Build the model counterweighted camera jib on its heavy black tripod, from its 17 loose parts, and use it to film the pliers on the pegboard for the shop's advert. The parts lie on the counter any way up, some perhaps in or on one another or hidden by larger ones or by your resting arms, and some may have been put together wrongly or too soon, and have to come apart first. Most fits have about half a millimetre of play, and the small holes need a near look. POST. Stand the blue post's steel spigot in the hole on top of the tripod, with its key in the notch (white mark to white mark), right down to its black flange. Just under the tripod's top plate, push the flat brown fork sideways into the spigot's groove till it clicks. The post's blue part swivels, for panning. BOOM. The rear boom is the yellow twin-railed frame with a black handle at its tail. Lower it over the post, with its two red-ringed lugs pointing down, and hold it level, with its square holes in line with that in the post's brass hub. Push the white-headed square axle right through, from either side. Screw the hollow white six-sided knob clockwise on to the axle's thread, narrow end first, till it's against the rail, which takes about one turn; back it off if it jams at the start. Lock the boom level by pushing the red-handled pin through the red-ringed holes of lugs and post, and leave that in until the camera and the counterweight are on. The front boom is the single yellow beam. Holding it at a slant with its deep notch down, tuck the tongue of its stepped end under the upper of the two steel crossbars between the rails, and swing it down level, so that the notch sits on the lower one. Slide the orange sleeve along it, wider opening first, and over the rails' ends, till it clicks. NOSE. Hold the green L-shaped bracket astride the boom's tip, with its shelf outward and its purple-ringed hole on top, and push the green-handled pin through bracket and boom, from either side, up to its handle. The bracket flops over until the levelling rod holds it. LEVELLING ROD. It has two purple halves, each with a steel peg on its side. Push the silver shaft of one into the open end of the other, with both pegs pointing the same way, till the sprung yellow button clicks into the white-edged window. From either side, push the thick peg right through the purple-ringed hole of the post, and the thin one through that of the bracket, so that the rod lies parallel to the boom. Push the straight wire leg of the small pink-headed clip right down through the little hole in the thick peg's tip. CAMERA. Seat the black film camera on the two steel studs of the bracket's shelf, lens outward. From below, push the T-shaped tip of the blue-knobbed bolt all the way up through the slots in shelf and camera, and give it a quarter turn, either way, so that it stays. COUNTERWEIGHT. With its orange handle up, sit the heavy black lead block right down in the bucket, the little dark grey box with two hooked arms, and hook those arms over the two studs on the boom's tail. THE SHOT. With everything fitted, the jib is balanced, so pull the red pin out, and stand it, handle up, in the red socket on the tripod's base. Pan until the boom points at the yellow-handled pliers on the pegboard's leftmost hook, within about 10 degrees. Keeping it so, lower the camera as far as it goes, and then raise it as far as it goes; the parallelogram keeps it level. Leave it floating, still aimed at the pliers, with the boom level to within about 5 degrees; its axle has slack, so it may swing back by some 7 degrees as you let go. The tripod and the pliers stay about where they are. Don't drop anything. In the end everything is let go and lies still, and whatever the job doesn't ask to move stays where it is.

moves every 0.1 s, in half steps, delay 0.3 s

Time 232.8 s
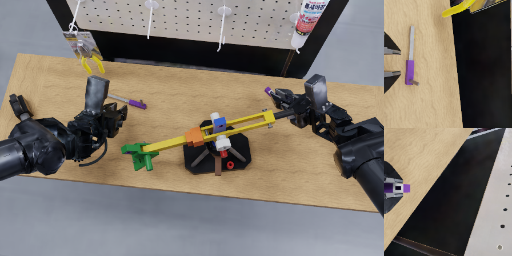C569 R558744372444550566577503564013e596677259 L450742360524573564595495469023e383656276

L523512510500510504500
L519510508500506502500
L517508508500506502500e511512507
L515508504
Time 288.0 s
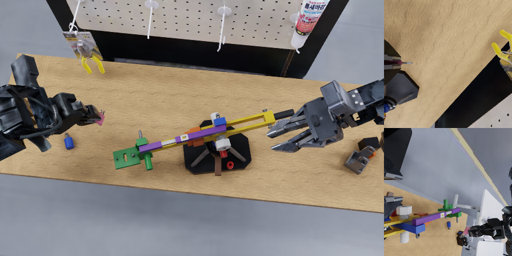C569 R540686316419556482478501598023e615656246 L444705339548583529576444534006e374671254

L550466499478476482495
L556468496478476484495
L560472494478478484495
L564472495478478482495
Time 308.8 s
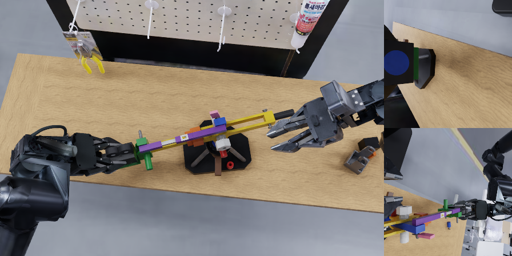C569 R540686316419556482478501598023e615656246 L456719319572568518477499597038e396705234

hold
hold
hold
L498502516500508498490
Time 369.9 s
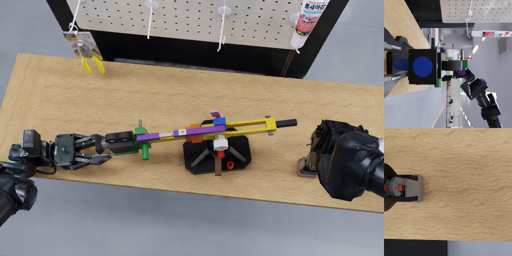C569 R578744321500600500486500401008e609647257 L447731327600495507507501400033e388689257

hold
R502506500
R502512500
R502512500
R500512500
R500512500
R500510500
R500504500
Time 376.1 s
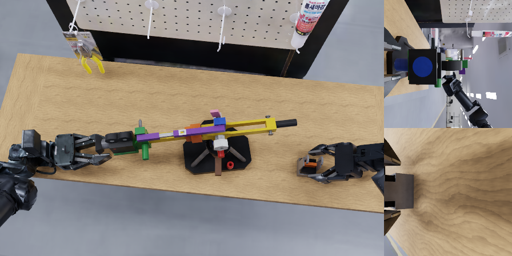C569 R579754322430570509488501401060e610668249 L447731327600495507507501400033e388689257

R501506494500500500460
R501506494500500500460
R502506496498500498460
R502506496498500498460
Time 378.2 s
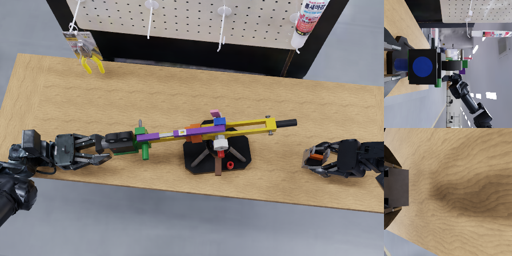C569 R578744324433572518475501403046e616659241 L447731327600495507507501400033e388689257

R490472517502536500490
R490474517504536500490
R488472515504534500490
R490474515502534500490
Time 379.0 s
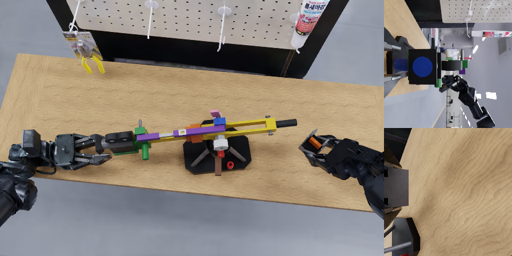C569 R576735331457572555424504435046e621653230 L447731327600495507507501400033e388689257

R490474519504534500490
R488474519504534500490
R486476518504534500490
R486478516504536500490
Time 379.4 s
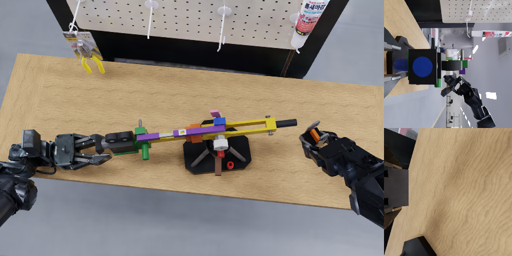C569 R576731334475571566409506459046e621652231 L447731327600495507507501400033e388689257

R469484513502528500490
R453488509502520500490e485526530
R444494504502510500490e487528526
R441500498
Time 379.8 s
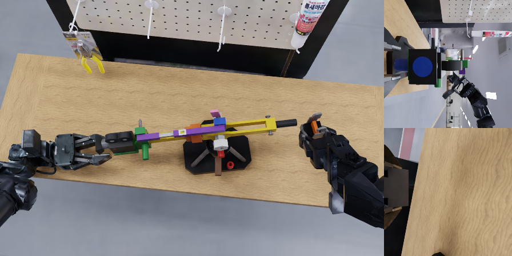C569 R574727337495570571401507486046e620653234 L447731327600495507507501400033e388689257

R466500498
R470500499
R470500501
R462500500
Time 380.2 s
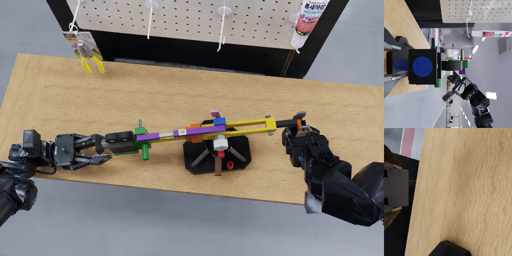C569 R565726337500570571401508492046e617657240 L447731327600495507507501400033e388689257

R480500500
R484500500
R482500500
R478500500
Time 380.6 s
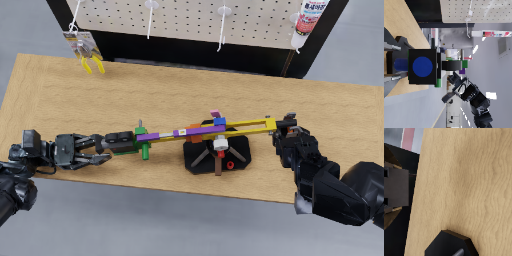C569 R559727337500570571401508492046e616659242 L447731327600495507507501400033e388689257

R482500500
R484500500
R482500500
R484502500
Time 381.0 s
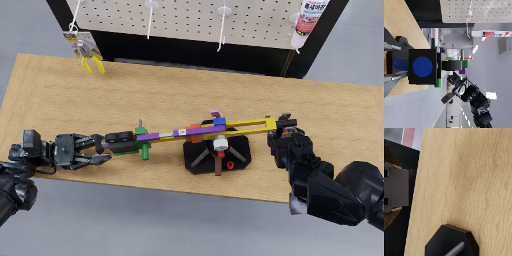C569 R556727337500570572401508492046e615660244 L447731327600495507507501400033e388689257

R490502499
hold
hold
hold
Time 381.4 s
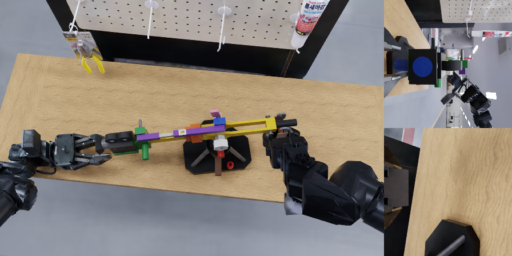C569 R553727337500570572401508492046e614660245 L447731327600495507507501400033e388689257

R494500501
R492500499
R490500499
R488500499
R488500497
R488502497
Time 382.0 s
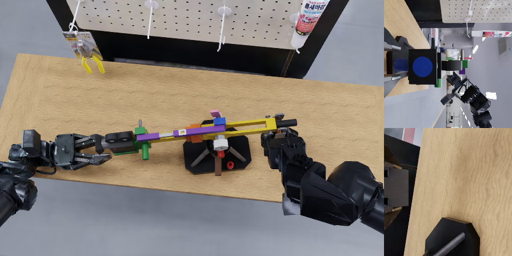C569 R552727337500570572401508492046e614661246 L447731327600495507507501400033e388689257

R490500499
R492496499
R492496499
R488496501
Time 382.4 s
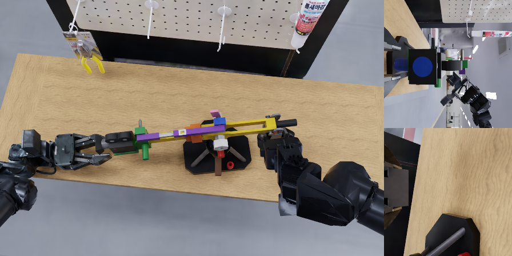C569 R550727337500570572401508492046e613661247 L447731327600495507507501400033e388689257

R486498501
R488498501
R488498501
R488498499
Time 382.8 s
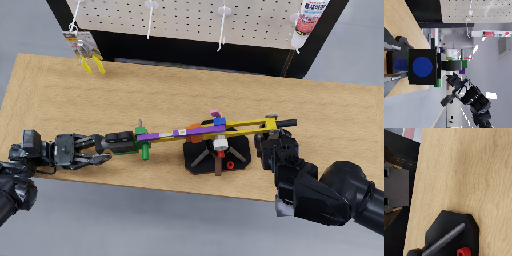C569 R548727336500570572401508492046e612662248 L447731327600495507507501400033e388689257

R492498501
R496498500
R496498500
R496498500
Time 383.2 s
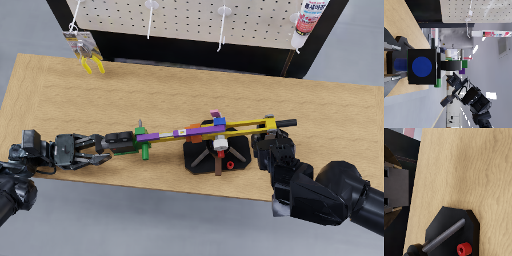C569 R546727336500570572401508493046e611662249 L447731327600495507507501400033e388689257

R496498500
R496498500
R496498500
R496498500
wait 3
R498502500
R498506502
R498510502
R500514500
R500518496
R501520494
R501516494
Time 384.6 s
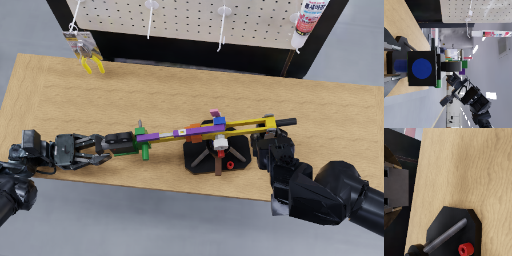C569 R546727337500569572401508493046e611663249 L447731327600495507507501400033e388689257

R501514494
R500510496
R500510496
R501510494
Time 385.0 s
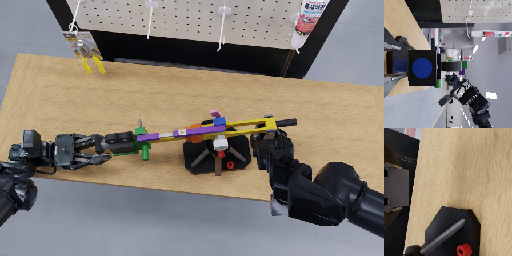C569 R546728337500569573401507493046e611663249 L447731327600495507507501400033e388689257

R501510494
R501510494
R501510494
R501510494
R500508496
R500508496
R500508496
R500508496
R500506496
R500506496
R500506496
R500506496
R500506496
R500506496
R500506496498498500514
R500506496498498500512
R504506496498500498509
R512506497
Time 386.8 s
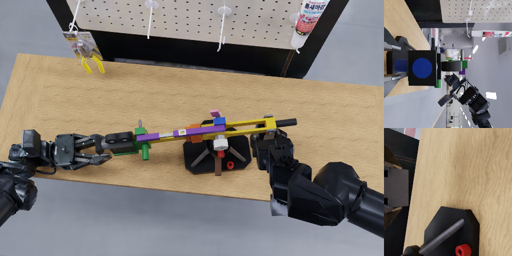C569 R546729337500569572401507493047e611663249 L447731327600495507507501400033e388689257

R510506497
R510508499
R510508499
R512508499
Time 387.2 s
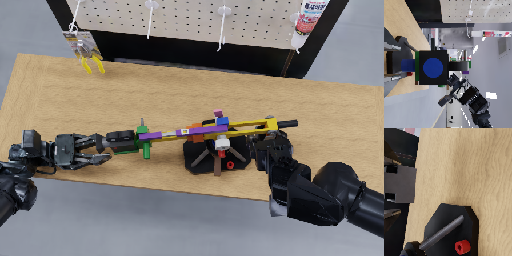C569 R545729337499569572401507491057e611664249 L447731327600495507507501400033e388689257

R512506499
R513498489
R512490479
R511478469498500500500
R510470463
R504476463496500515500
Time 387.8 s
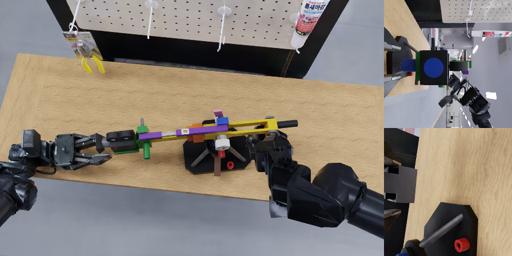C569 R545728335498569572401507491057e612663248 L447731327600495507507501400033e388689257

R494488464491498531500
R499500470491498533491
R497508476491498531491
R498512478489498531489
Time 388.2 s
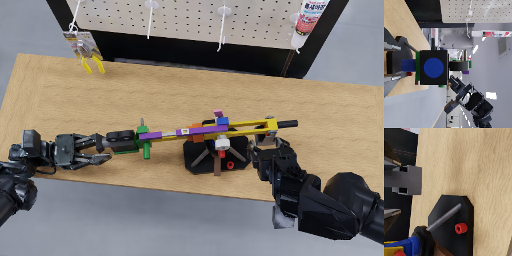C569 R543722328490571570401497489057e615660243 L447731327600495507507501400033e388689257

R498510480489498531493
R500512482489498531491
R502514484489498531494
R504514485489500531492
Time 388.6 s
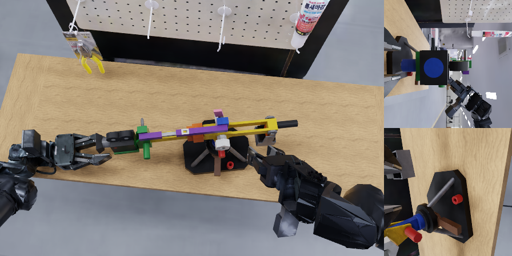C569 R539722323468569565406470486045e619659235 L447731327600495507507501400033e388689257

R503514488491500531494
R501516490489498531492
R503520490487498530494
R503520492489498529500
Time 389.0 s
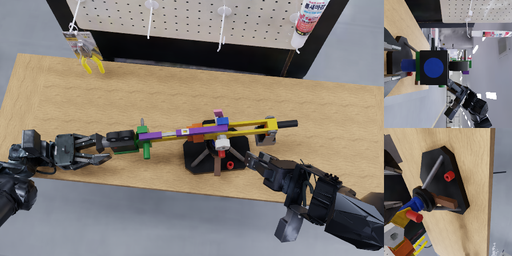C569 R535722319448562559418446485036e620658230 L447731327600495507507501400033e388689257

R501518492489498531500
R501520494487498532500
R502520496487498532500
R500520498489498529500e490528505
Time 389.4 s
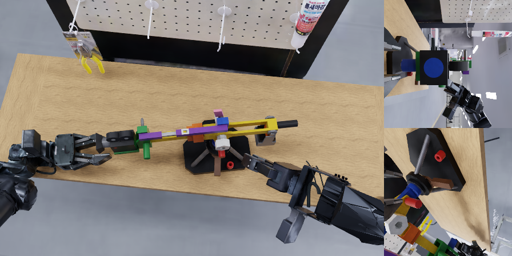C569 R532722318432549554435425486029e620660229 L447731327600495507507501400033e388689257

R500520500489496529500e489532509
R500516504487498532500
R503518506487498532500
R500518504489496531500
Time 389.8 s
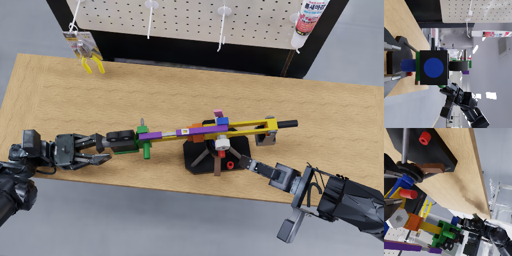C569 R529723317419533548457411489029e619664231 L447731327600495507507501400033e388689257

R500520504489498531500
R500520504489498531500
R498520504487496530500
R504520504492498515500
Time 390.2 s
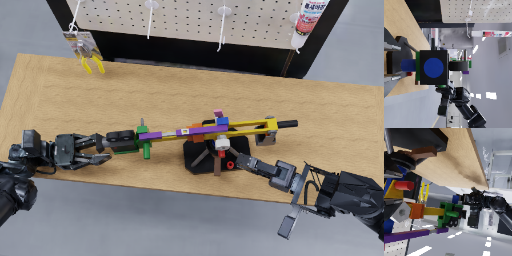C569 R527723318411513543482402493029e615670236 L447731327600495507507501400033e388689257

R510518501
R510514497
R508512497
R508510497
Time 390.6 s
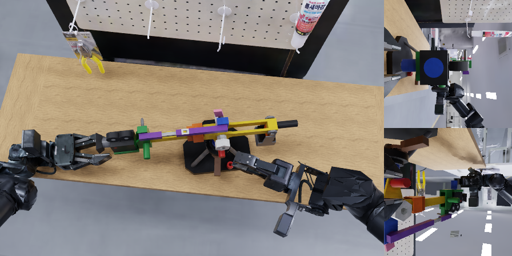C569 R525724319408499540500400498029e611675240 L447731327600495507507501400033e388689257

R508510497
R508510497
R508510497
R508510497
R508508497
R506506497
R502504500
hold
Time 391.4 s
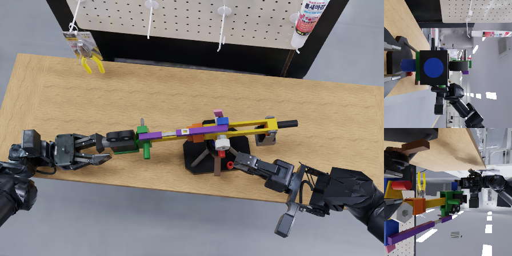C569 R526725319408500540500400498029e611675240 L447731327600495507507501400033e388689257

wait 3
R481504508499500506500
R462504518499502510500
R460504516501500506500
R471502513
R479500512
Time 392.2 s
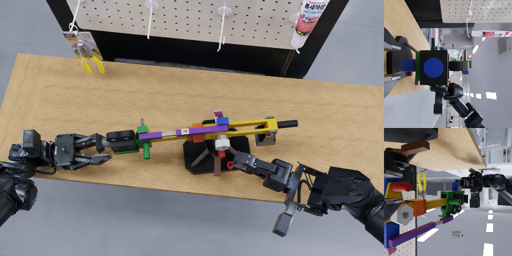C569 R524726320409498541502400499029e610676241 L447731327600495507507501400033e388689257

R481496512
R491496509500502500471
R499496506500502502471
R502496504502500502483
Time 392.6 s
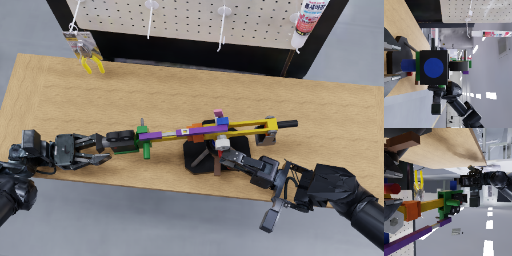C569 R517726322409497540503400499029e606679244 L447731327600495507507501400033e388689257

R502498504502500500485
R502498504500502500485
R502498504500502500486
R502498498
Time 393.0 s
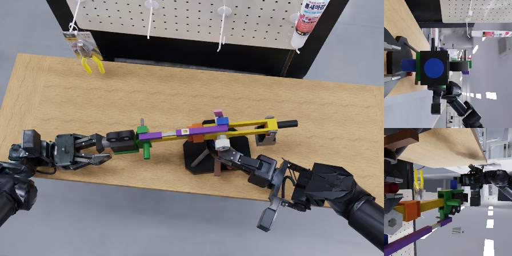C569 R517726323409496541504400499015e606679245 L447731327600495507507501400033e388689257

R503498492
R503498488
R503498488
R504498479
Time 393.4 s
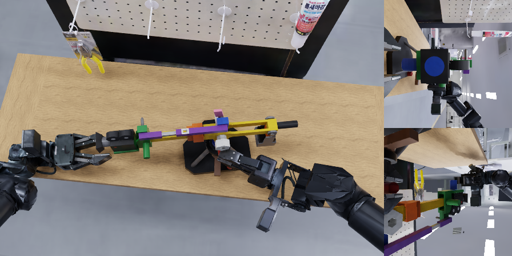C569 R517726323409496541504400499015e606679245 L447731327600495507507501400033e388689257

R505498473
R504498479
R502500484
R502500484
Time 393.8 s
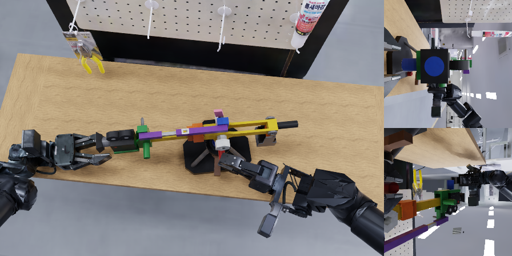C569 R517726319409496541504400499015e608679242 L447731327600495507507501400033e388689257

R502498482
R502498484
R502500486
R502500486
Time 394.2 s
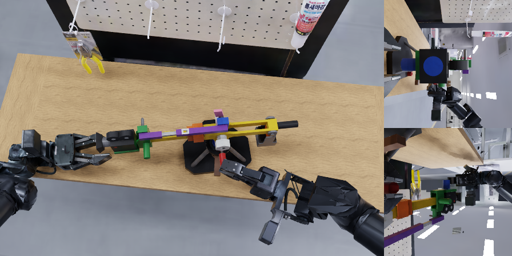C569 R517726316409496541504400499015e609678240 L447731327600495507507501400033e388689257

R501500488
R499500494
hold
hold
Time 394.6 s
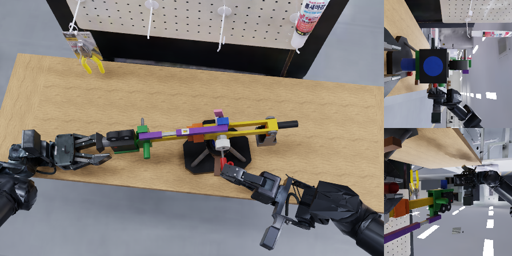C569 R518726312409496541504400499015e611677238 L447731327600495507507501400033e388689257

hold
R502498500486506503490
R504498500471510507490
R504498496467512510490
R504498496467512510490
R502498496467512510490
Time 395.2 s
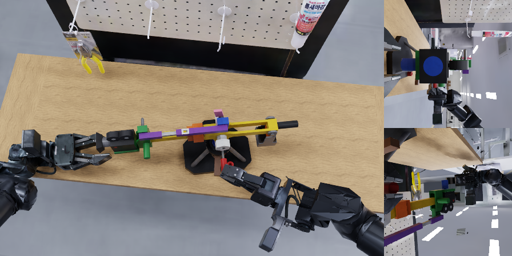C569 R518726312410498544506400507015e611677236 L447731327600495507507501400033e388689257

R502496496467512510490
R502498496467512510490
R504498498467512510490
R504498500467512510490
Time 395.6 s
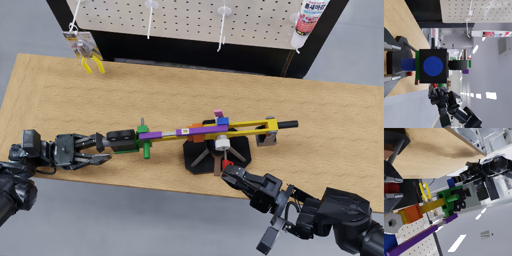C569 R519726312415504553515406531015e613676233 L447731327600495507507501400033e388689257

R502496502469514509490
R502496504469514509490
R502496504467512510490
R503494510467512510490
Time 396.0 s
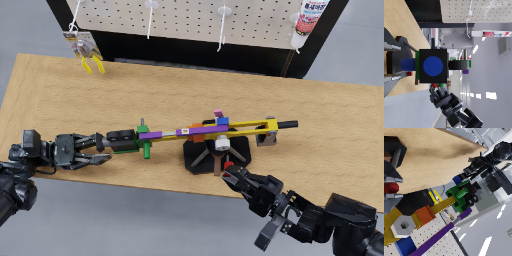C569 R520727312420513559525418552015e615674230 L447731327600495507507501400033e388689257

R503492512469512509490
R503492514469512509490e503498492
R506494515469512509490e501500494
R504492518469514511490
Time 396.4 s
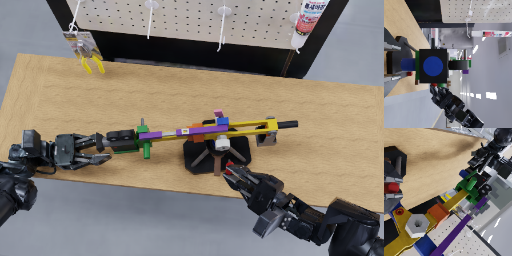C569 R521727313425523562537437568015e617672228 L447731327600495507507501400033e388689257

R504494520469514509490
R504492522469512509490
R505490524469512509490
R503490526469512509490
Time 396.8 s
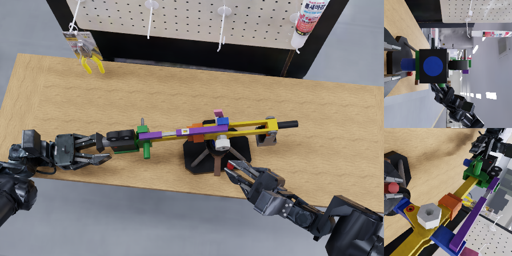C569 R522727316429532562547456576015e617672228 L447731327600495507507501400033e388689257

R503488526471512509490
R505496526471512509490
R505506524471512509490
R504504518485508506490
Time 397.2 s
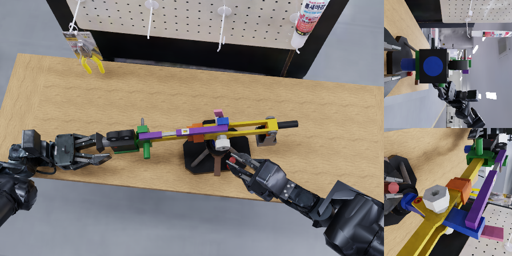C569 R523728320433545559558483580015e617670231 L447731327600495507507501400033e388689257

R501506512
R501512506
R500516500
R500516500
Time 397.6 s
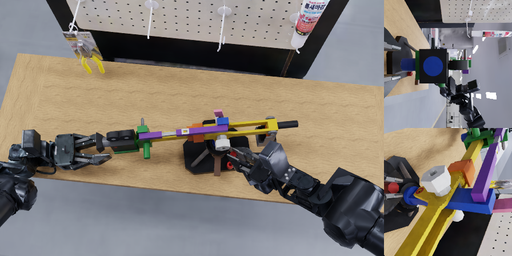C569 R524729323434550556564499577015e615671234 L447731327600495507507501400033e388689257

R500516500
R500514500
R500512500498500500490
R498506500
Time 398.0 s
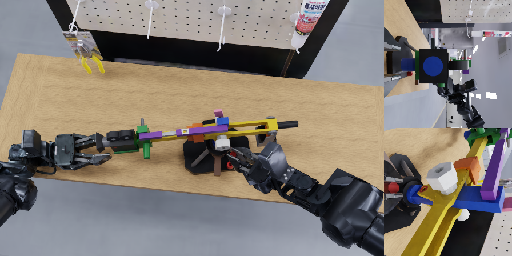C569 R524732324434550556564498577015e615672234 L447731327600495507507501400033e388689257

hold
hold
hold
hold
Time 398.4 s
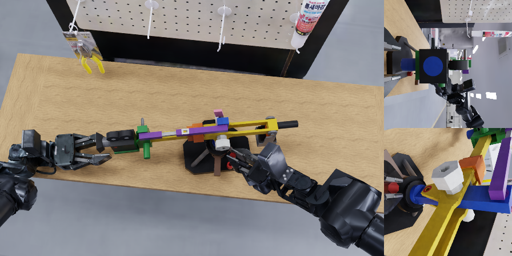C569 R524733324434551555564499577015e614673235 L447731327600495507507501400033e388689257

R502500500
R502504500
R502506500
R500508500
R498508500
R500508500
R500506500
R500510500
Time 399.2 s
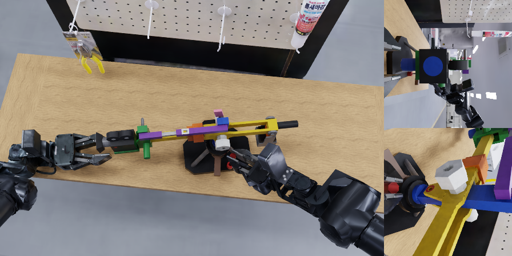C569 R524735324434551555564499577015e614673235 L447731327600495507507501400033e388689257

R498512500
R500510500
hold
hold
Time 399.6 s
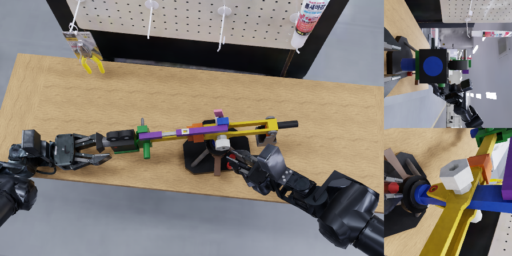C569 R524737324434551555564499577015e614674235 L447731327600495507507501400033e388689257

hold
R500500500502500502490
hold
R502506500
R500512500
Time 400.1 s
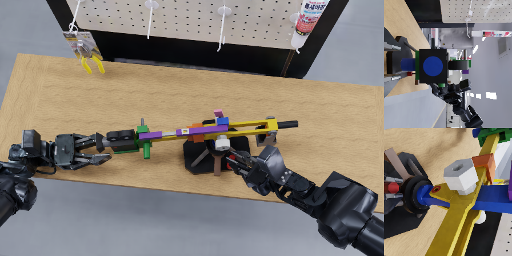C569 R524738324434550555564499577015e613675235 L447731327600495507507501400033e388689257

R500516500
R500516500
R500508502
R500508502
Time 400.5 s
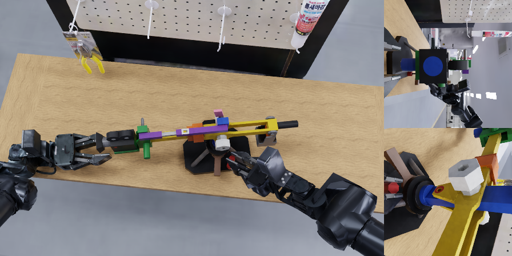C569 R524739323434550556564499577015e613676235 L447731327600495507507501400033e388689257

R500510500
R500508500
R500508500
R500512500
